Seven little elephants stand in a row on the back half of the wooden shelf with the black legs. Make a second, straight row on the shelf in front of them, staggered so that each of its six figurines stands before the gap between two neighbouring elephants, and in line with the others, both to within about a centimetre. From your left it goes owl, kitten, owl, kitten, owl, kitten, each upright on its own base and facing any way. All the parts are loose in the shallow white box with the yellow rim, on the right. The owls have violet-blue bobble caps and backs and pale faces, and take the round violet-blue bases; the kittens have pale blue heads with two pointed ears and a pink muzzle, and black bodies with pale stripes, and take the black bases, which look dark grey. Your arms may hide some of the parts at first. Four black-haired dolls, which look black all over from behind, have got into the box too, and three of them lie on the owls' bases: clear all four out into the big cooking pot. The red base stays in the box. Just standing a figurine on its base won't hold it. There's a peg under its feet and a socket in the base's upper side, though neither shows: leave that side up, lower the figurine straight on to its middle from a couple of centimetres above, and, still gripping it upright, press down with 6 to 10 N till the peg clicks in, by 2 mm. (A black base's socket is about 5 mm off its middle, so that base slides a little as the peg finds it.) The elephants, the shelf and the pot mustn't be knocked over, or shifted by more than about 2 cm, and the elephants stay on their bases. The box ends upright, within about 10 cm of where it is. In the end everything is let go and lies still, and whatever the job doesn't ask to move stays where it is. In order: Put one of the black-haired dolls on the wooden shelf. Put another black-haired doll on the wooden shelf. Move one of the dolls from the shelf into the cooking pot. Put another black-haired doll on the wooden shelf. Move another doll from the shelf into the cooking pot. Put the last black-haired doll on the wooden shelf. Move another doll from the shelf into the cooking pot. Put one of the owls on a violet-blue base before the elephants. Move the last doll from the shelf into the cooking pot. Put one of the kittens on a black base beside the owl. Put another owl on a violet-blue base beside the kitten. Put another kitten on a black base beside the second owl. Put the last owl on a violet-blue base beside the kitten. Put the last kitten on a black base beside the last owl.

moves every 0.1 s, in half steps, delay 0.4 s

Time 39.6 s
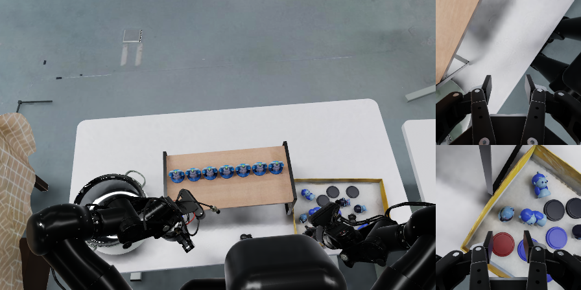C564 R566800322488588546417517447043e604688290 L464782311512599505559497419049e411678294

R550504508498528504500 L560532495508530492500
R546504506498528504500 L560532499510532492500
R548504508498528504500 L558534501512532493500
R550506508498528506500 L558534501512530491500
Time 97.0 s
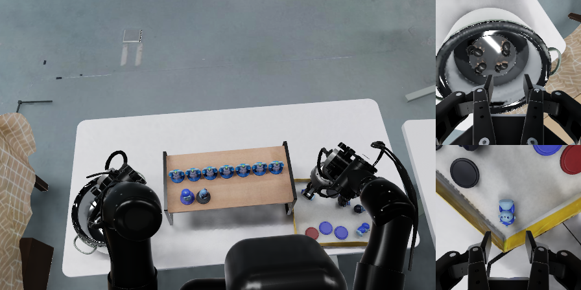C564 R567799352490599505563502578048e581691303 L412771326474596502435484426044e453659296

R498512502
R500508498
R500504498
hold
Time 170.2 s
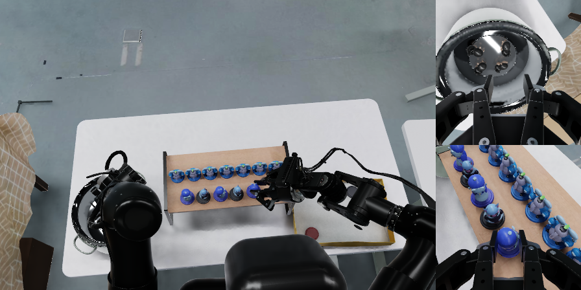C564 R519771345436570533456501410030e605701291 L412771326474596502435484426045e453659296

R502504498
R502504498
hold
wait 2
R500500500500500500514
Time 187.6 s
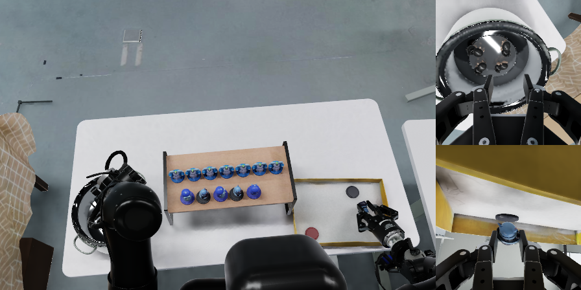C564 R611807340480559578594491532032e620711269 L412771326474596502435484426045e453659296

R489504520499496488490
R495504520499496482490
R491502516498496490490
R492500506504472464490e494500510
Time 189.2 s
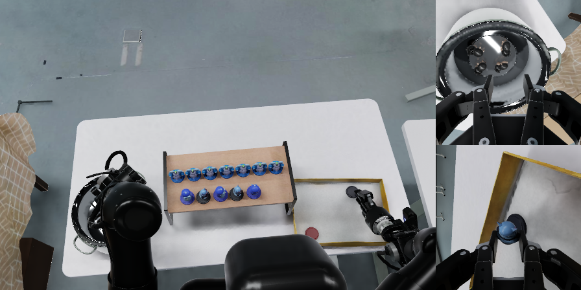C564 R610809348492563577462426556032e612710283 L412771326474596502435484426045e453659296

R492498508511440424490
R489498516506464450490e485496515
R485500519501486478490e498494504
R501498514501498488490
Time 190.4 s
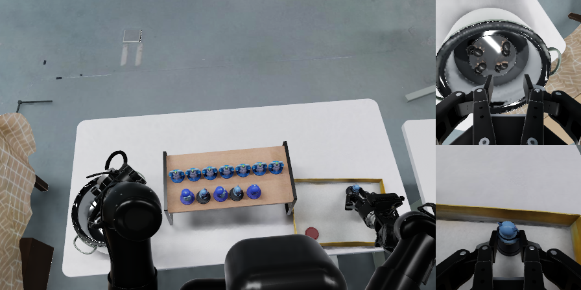C564 R609809353497562578400501495032e603708293 L412771326474596502435484426045e453659296

hold
R502504500
R502506500498500500490
R498512500
R496514500
R496512498e511512488
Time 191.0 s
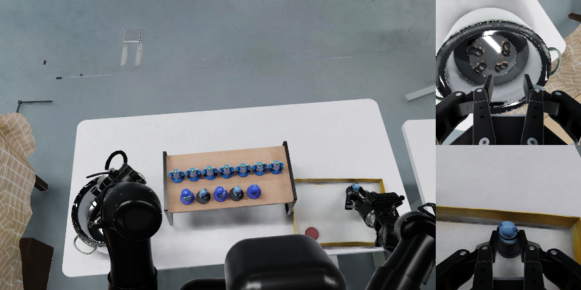C564 R609809353497562579400501495032e603708292 L412771326474596502435484426045e453659296

R496510498e515508487
R508508498
R504508498
R500506498
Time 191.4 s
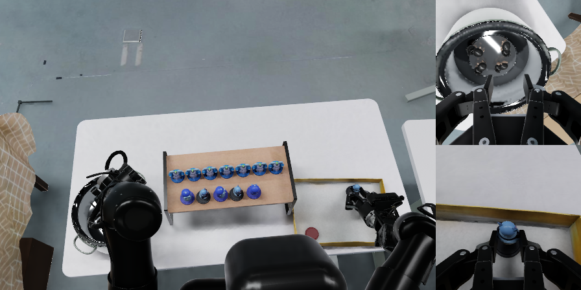C564 R609810354496562578400502494032e603709292 L412771326474596502435484426045e453659296

R498506500
R496506500
R496506500e513506487
R496506500e517506485
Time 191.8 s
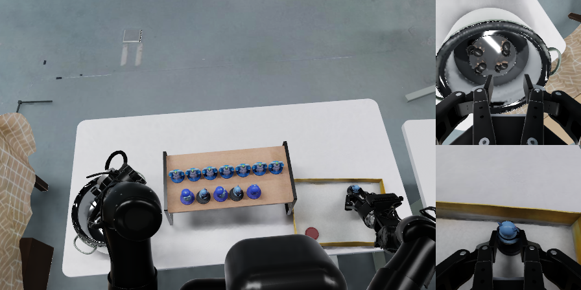C564 R609812353497562578400502495032e605711291 L412771326474596502435484426045e453659296

R510504496
R506506496
R500504500
R498506500
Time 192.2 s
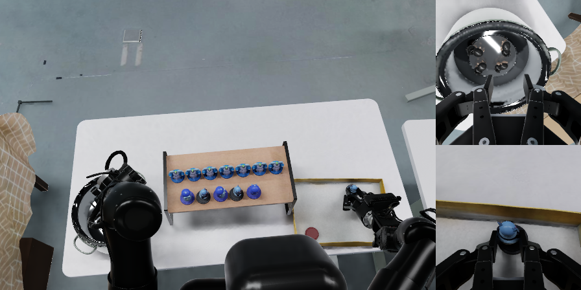C564 R608812354496562578400501494032e605712290 L412771326474596502435484426045e453659296

R496506500e511508488
R496508498e513508487
R504510492
R506510492
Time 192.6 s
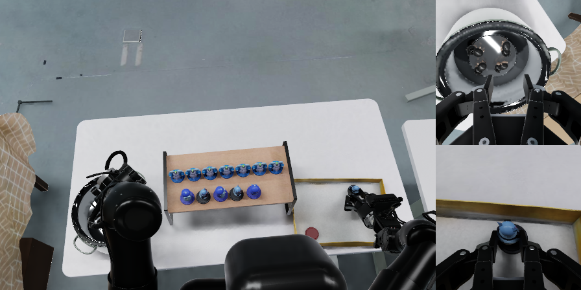C564 R609813353497562578400502495032e606712289 L412771326474596502435484426045e453659296

R504510494
R500510494
R500500500500500500490
hold
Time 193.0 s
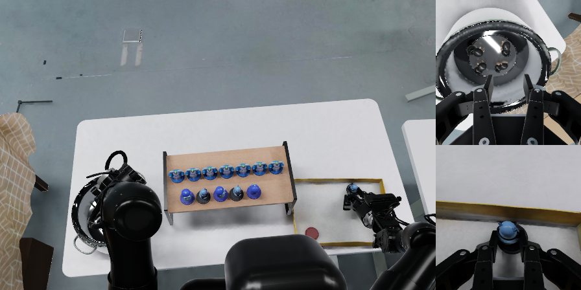C564 R608813354496561579400501494032e608713287 L412771326474596502435484426045e453659296

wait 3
R500456500
R500412500
R503424512
R503466514e511478488
R502496502e506500492
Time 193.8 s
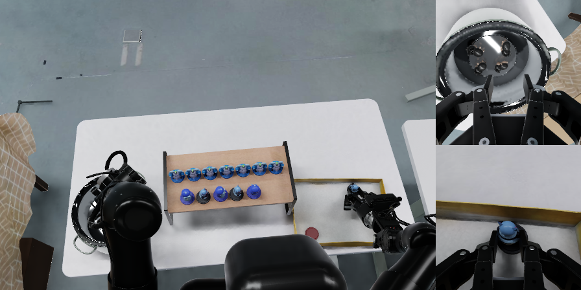C564 R609813354496562578400501494031e608712287 L412771326474596502435484426045e453659296

R504500498
hold
hold
hold
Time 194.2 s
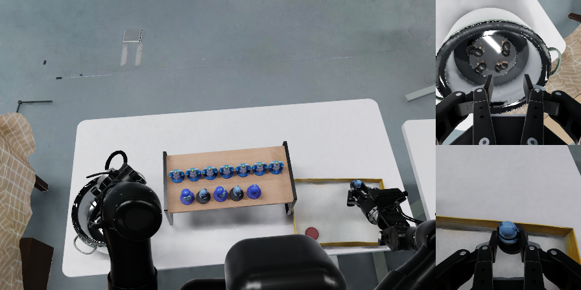C564 R608802355496561579400501494031e611703285 L412771326474596502435484426045e453659296

hold
R474478497500492500490
R448458494500482500490
R430436499502478500490
R424426501502476500490e513444475
R416420502504474502490e516446465
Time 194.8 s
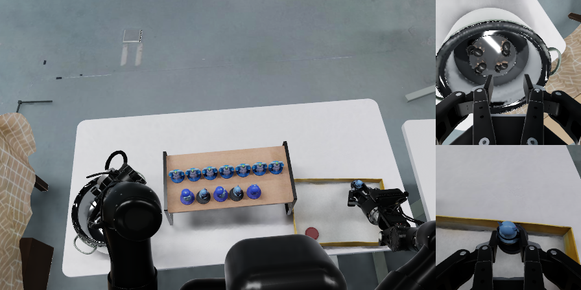C564 R608802354496562578400502493031e611701284 L412771326474596502435484426045e453659296

R424418501504474502490
R420422497502474500490
R416418498504474500490
R416418498504472502490
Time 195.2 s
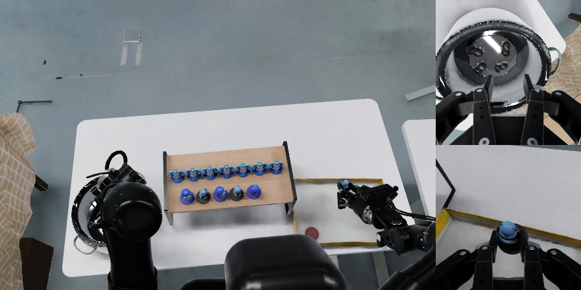C564 R593791352482563576403501476031e612692282 L412771326474596502435484426045e453659296

R416420498504472502490
R426436499504474500490
R432448499504476500490e498482490
R446464500502482500490e498492494
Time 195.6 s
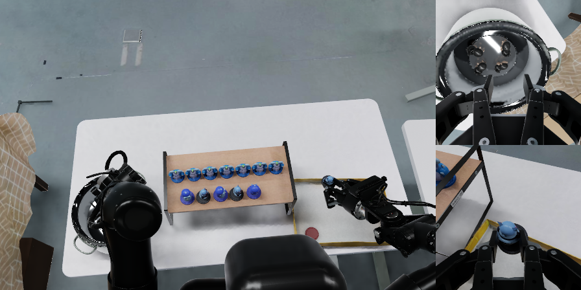C564 R576777350468563571409501458031e612682277 L412771326474596502435484426045e453659296

R444476496500480502490
R434482493500476502490
R454488498502484500490
R456498496502482498490
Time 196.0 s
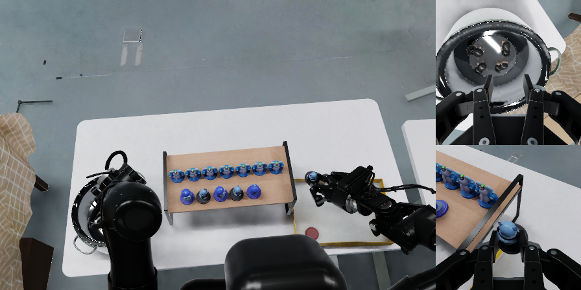C564 R562766349456562565418501443031e611676275 L412771326474596502435484426045e453659296

R440504493500474500490
R434516491500470500490
R440528491500472500490
R450538492500472500490
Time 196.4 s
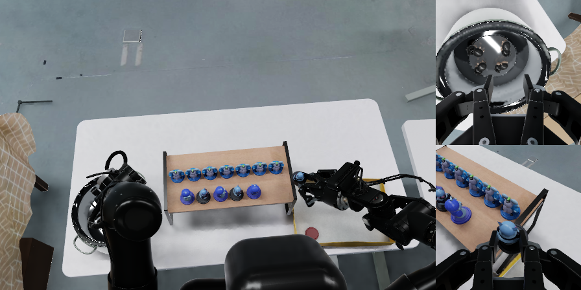C564 R551763348447561558426501432031e609675278 L412771326474596502435484426045e453659296

R462538492500474500490
R478530495498484500490
R482524497498484500490
R484522497500480500490
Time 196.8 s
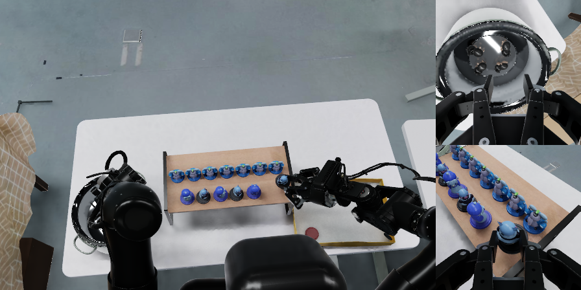C564 R540765347437561549439501421031e604677284 L412771326474596502435484426045e453659296

R488518497500486500490
R490516498500490500490
R492514498500488500490
R494512498500490500490
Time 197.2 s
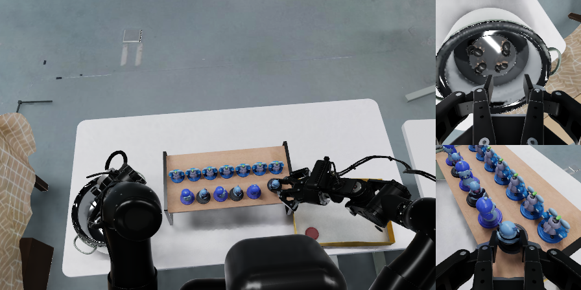C564 R534771346430561537453501412031e600682291 L412771326474596502435484426045e453659296

R496512500
R496514500
R498516500
R498510500e506514500
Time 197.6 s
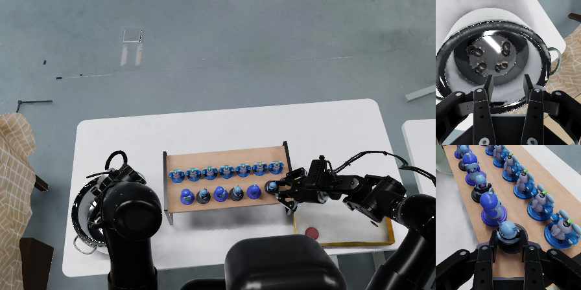C564 R533774345428561532460501408031e598685293 L412771326474596502435484426045e453659296

Re506508498
hold
hold
hold
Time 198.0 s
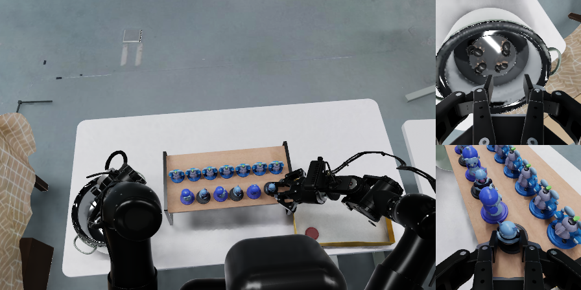C564 R532777345427561530462501407031e597687295 L412771326474596502435484426045e453659296

R502500500500500500514
R502500500500500500513
R502500500500500500510
hold
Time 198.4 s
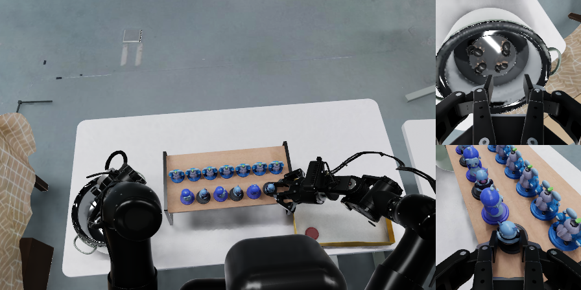C564 R532777345427561530463501407031e598688294 L412771326474596502435484426045e453659296

hold
hold
hold
R516456495
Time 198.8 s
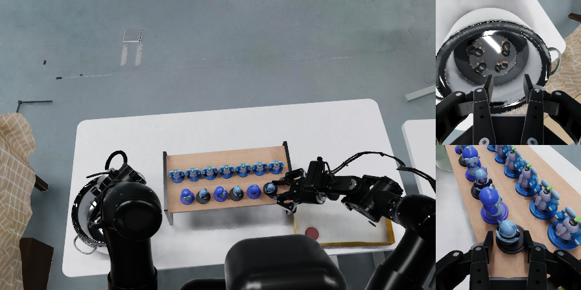C564 R532777345427561530462501407043e598687294 L412771326474596502435484426045e453659296

R533412487
R534382495504500500540
R530376497504500500540
R516422501504500500531
R504468506504502502512e513494483
Re508504494
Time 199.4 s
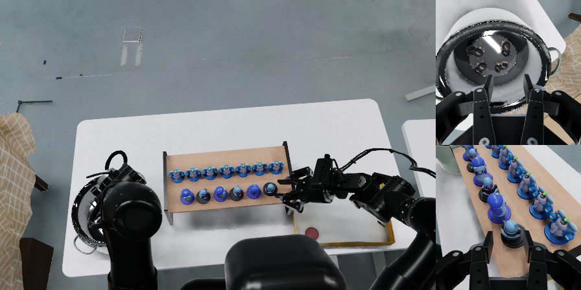C564 R537767343427562529463499407050e602682289 L412771326474596502435484426045e453659296

hold
hold
hold
hold
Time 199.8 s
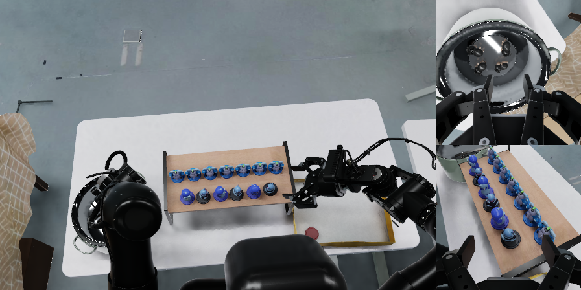C564 R540755343427561530463501407086e605675282 L412771326474596502435484426045e453659296

R490518502498506494488
R482534505496512490488
R474544503495512488468
R472548505495514486474
R472550501496510490481
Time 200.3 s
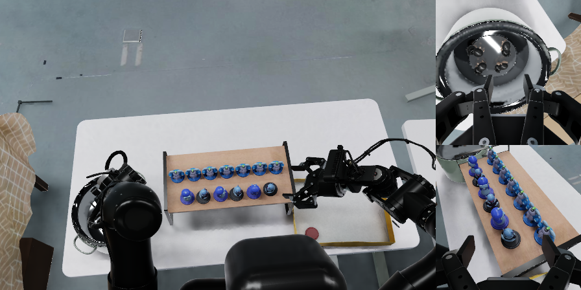C564 R540755343428562531461501408085e605675282 L412771326474596502435484426045e453659296

R476544499496506492493
R484536499496506494500
R486528499
R490526500
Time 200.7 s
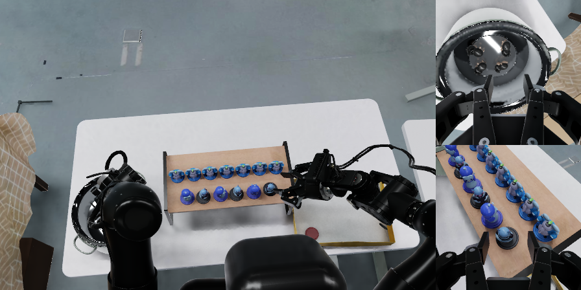C564 R535764345437568537451503413052e601675286 L412771326474596502435484426045e453659296

R492522502
R494518504
R494514504498502500500
R496510502
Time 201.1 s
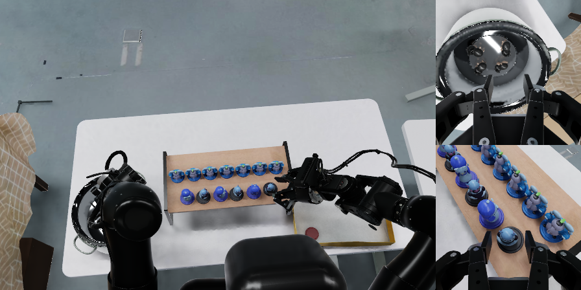C564 R533771345441571538449503414047e597677290 L412771326474596502435484426045e453659296

R496510502
R496512504
R496512504
R496506500500500500466
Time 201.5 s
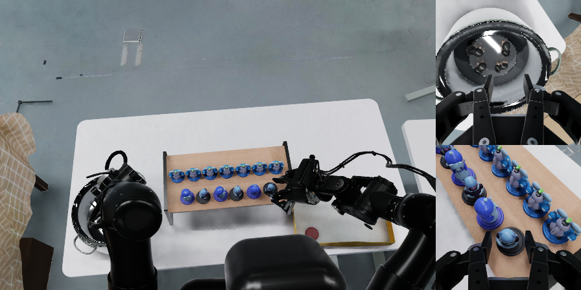C564 R531774346441572538448502415047e596680293 L412771326474596502435484426045e453659296

R498502500502500500466
R498500500502500500478
R498500500500500500482
R500500500500500500482
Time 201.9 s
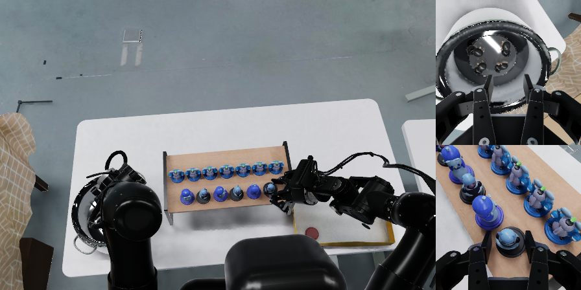C564 R531776346442572538448502415041e595681294 L412771326474596502435484426045e453659296

R500500500500500500482
hold
hold
hold
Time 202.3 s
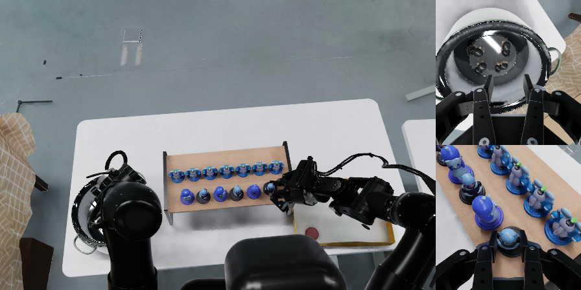C564 R531776346442572538448503415032e595681294 L412771326474596502435484426045e453659296

hold
R500502500
hold
R500504500
R502506498
R502506498
R504508498
R504508496
R500500500
R500500500500500500490
hold
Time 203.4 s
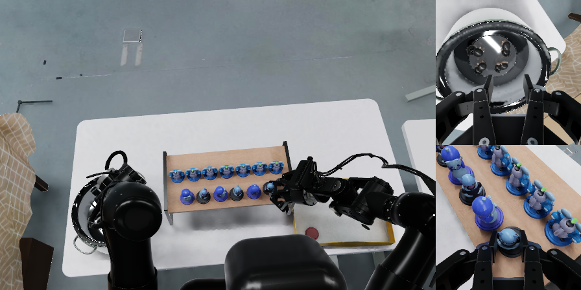C564 R530776346441571539448503415032e595681294 L412771326474596502435484426045e453659296

hold
hold
hold
R502502500500500500514
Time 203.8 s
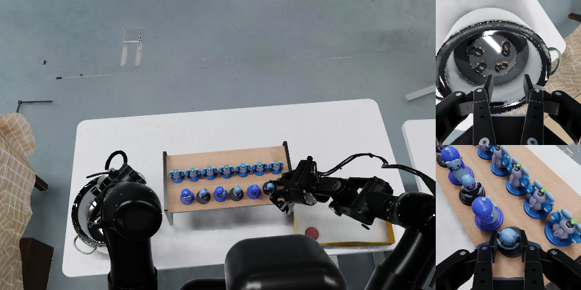C564 R530776346441571539448503415032e595681294 L412771326474596502435484426045e453659296

R502502500500500500513
R502502500500500500510
R500498500
hold
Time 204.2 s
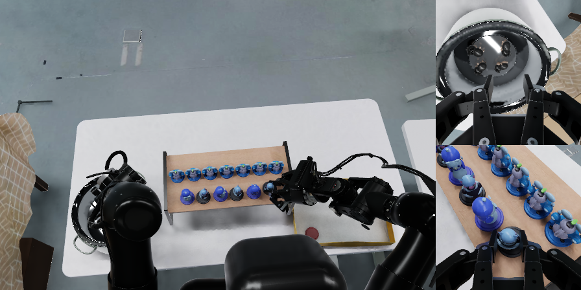C564 R530776346441571539448503415033e595681294 L412771326474596502435484426045e453659296

hold
hold
R512454493
R525408485
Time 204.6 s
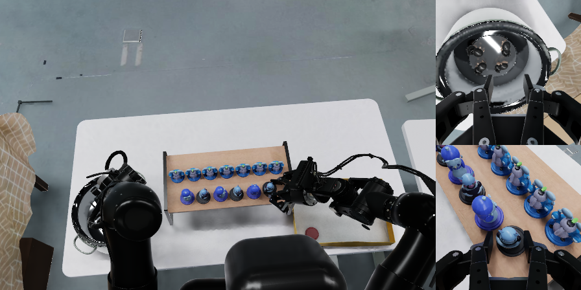C564 R531776346441571539448503415044e596680293 L412771326474596502435484426045e453659296

R528380493502502500540
R528376497504502500540
R516422503506500502531
R504470506504500502512
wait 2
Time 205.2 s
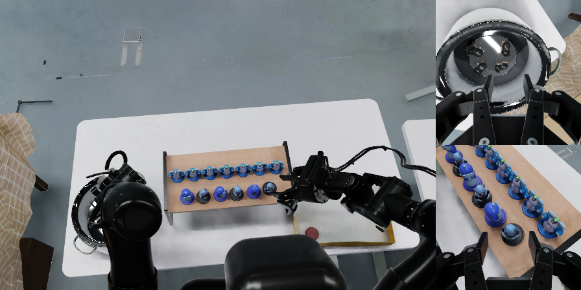C564 R535760343442572537448502415066e600672285 L412771326474596502435484426045e453659296

hold
hold
hold
hold
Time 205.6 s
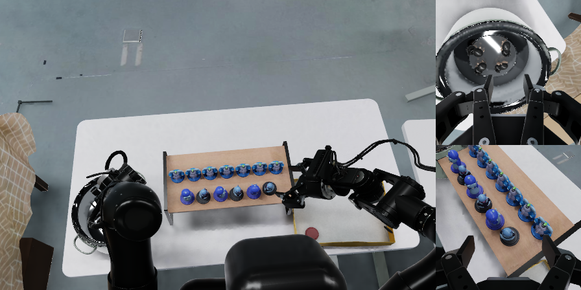C564 R537754343441571539448503415087e603669280 L412771326474596502435484426045e453659296

hold
hold
hold
hold
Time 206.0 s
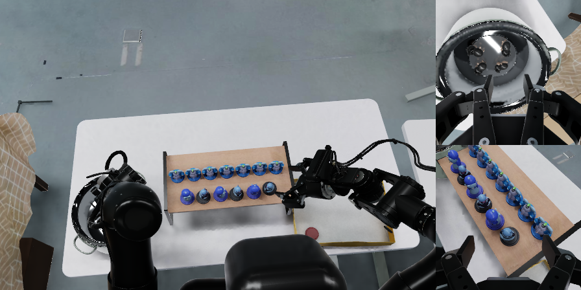C564 R537754343441571539448503415087e602669280 L412771326474596502435484426045e453659296

hold
hold
hold
hold
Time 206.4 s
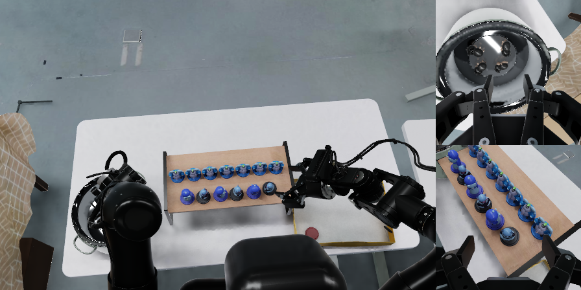C564 R537754343441571538448503415087e602669280 L412771326474596502435484426045e453659296

done
